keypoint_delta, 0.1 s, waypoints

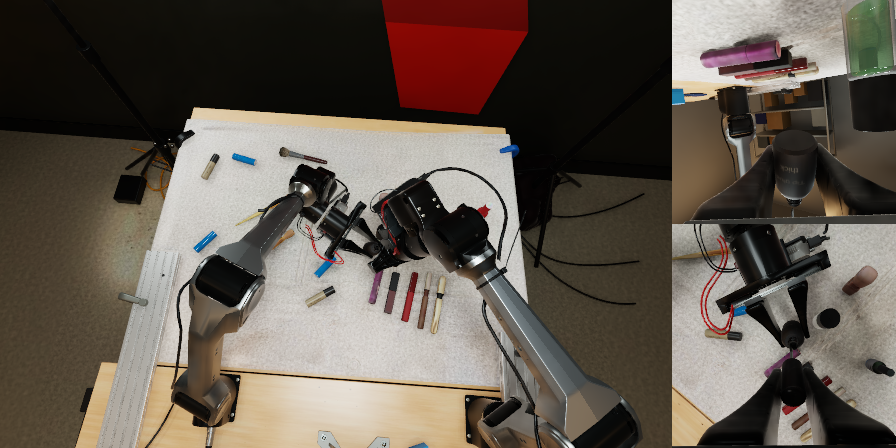R 109 691 211, -21 95 23, 79 3 61, 17. L 86 797 240, 82 29 -50, 54 -7 84, 28. Camera 904, 1 94 35, 100 -1 0

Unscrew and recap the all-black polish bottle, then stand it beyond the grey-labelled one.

R496517505516501508490500488 L500500500484501477515497524
